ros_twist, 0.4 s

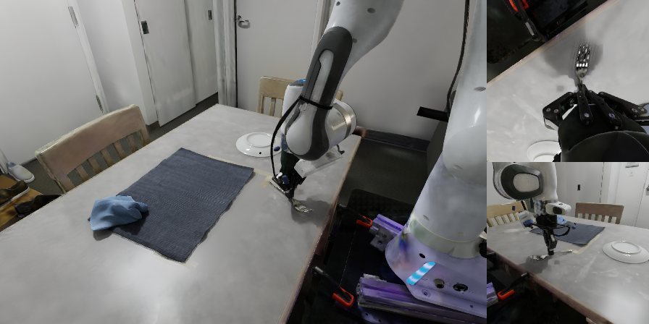R 344 -103 23, 0 -1 -100, 49 87 -1, 7. Camera 161 515 569, 40 -72 -56, -87 -49 0

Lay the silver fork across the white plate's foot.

twist: {linear: {x: 0.059, y: -0.063, z: 0.112}, angular: {x: 0.00, y: 0.00, z: -0.43}}
gripper: {position: 0.000}
